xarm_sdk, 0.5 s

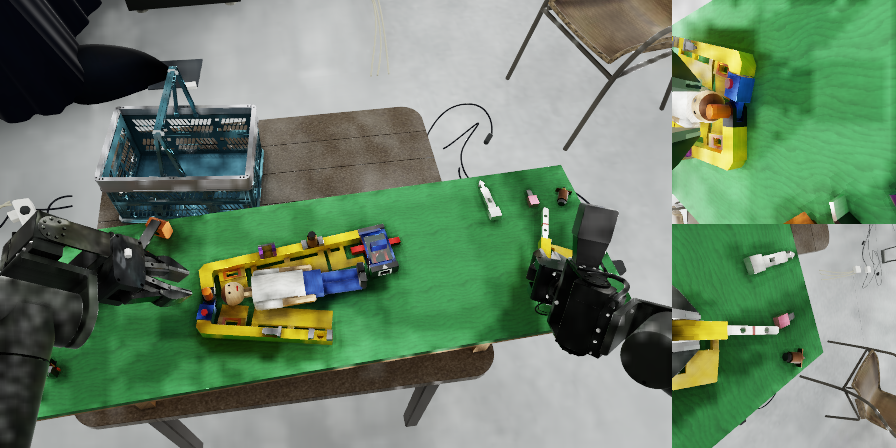R 498 -371 192, 71 -29 -64, -39 -92 -1, 16. L 535 213 226, 5 -64 -77, 100 8 0, 27. Camera 143 37 937, 54 -9 -84, -17 -99 0
right.set_servo_cartesian([497.5, -371.0, 192.5, -179.5, -50.0, -23.3])
right.set_gripper_position(128)
left.set_servo_cartesian([535.5, 212.7, 226.0, -179.7, 39.7, 94.8])
left.set_gripper_position(218)

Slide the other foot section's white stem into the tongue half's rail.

right.set_servo_cartesian([460.7, -273.5, 195.2, -180.1, -50.2, 14.6])
right.set_gripper_position(0)
left.set_servo_cartesian([535.6, 212.4, 225.8, -179.8, 39.6, 94.8])
left.set_gripper_position(225)
